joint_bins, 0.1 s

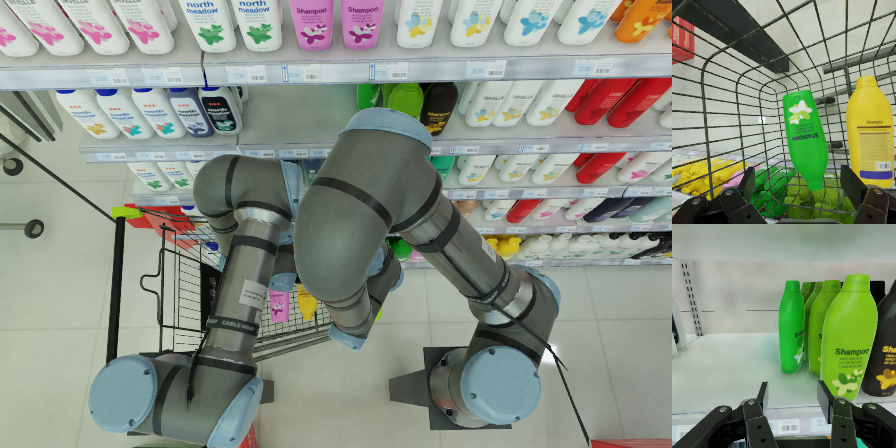R joints -29 -138 -140 69 28 24, 527 -113 95, 97 -6 -22, -6 -100 1, 54. L joints -101 -182 -99 6 66 -187, 373 -12 -481, -16 -38 -91, 2 92 -39, 87. Camera -4 -48 948, 37 1 -93, -2 -100 -1

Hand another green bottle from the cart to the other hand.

129 129 127 128 128 129 254 127 127 129 128 128 125 255
